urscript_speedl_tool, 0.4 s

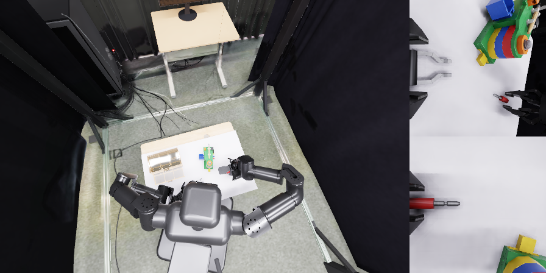R 216 1252 229, -13 99 -4, -28 0 96, 27. L -42 1255 129, 63 55 55, 65 1 -76, 61. Camera 1294, 2 92 38, 100 -2 0

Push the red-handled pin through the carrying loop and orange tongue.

speedl(in_tool([-0.001, -0.001, 0.007, 0.00, 0.00, 0.00]), a=5) # right
rq_move(187) # right
speedl(in_tool([0.000, 0.000, 0.000, 0.00, 0.00, 0.00]), a=5) # left
rq_move(109) # left
